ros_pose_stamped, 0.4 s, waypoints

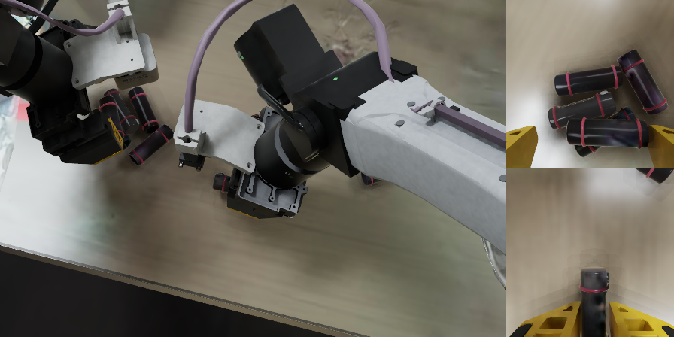R 277 39 26, 0 37 -93, 100 0 -1, 17. L 324 202 40, 23 -39 -89, -88 -48 -1, 74. Camera 2 0 703, 40 5 -92, 21 -98 4
right_pose: {position: {x: 0.2774, y: 0.0391, z: 0.0259}, orientation: {x: -0.696, y: -0.693, z: -0.132, w: 0.135}}
right_gripper: {position: 0.0171}
left_pose: {position: {x: 0.3238, y: 0.2018, z: 0.0399}, orientation: {x: 0.836, y: -0.496, z: 0.204, w: 0.114}}
left_gripper: {position: 0.0740}

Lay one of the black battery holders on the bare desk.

right_pose: {position: {x: 0.2728, y: 0.0350, z: 0.0209}, orientation: {x: -0.697, y: -0.693, z: -0.124, w: 0.135}}
right_gripper: {position: 0.0037}
left_pose: {position: {x: 0.3165, y: 0.1981, z: 0.0341}, orientation: {x: 0.835, y: -0.501, z: 0.194, w: 0.117}}
left_gripper: {position: 0.0743}
